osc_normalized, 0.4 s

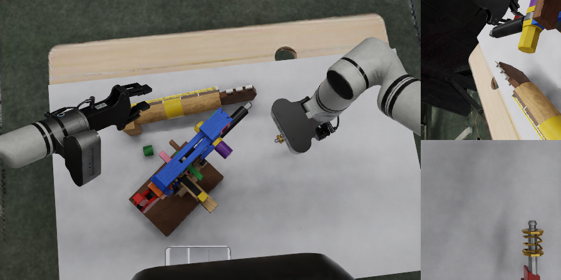R 342 -210 62, -1 2 -100, 93 37 -1, 18. L 409 115 153, 41 -73 -54, -59 25 -77, 33. Camera 147 14 1018, 19 -2 -98, -11 -99 0

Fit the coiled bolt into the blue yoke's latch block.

[-0.066, -0.081, 0.503, -0.023, 0.003, -0.369, 1.00, -0.152, -0.161, 0.459, 0.105, -0.043, -0.078, -0.05]
